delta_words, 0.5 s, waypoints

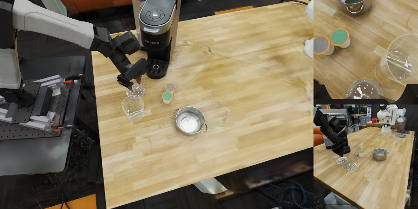R -104 595 396, 45 83 -34, -65 5 -76, 46. Camera 664, 0 89 45, 100 1 0

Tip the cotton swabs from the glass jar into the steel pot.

R left 16 up 74 near 30 tipaway 28 cw 26 tipleft 11 close 1
